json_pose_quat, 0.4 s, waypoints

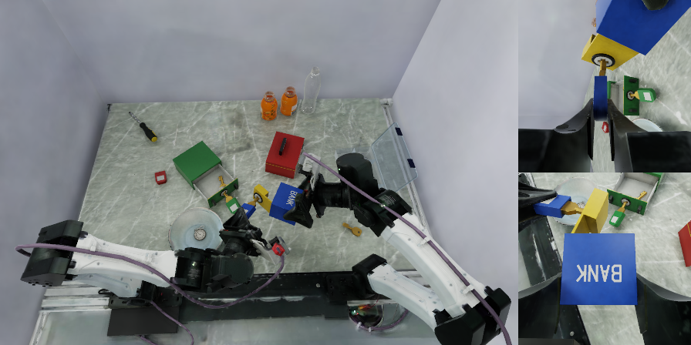R 174 -101 222, 30 83 -47, 91 -40 -14, 74. L 145 26 222, 89 -42 -17, -33 -36 -87, 14. Camera -175 -1 952, 52 -2 -85, -3 -100 0
{"right": {"position": [0.174, -0.101, 0.222], "rotation": [0.328, -0.737, -0.438, -0.397], "gripper": 0.074}, "left": {"position": [0.145, 0.026, 0.222], "rotation": [0.205, -0.553, 0.529, -0.611], "gripper": 0.014}}

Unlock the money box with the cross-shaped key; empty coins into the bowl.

{"right": {"position": [0.176, -0.102, 0.222], "rotation": [0.320, -0.734, -0.444, -0.402], "gripper": 0.033}, "left": {"position": [0.144, 0.024, 0.221], "rotation": [0.199, -0.551, 0.532, -0.611], "gripper": 0.000}}
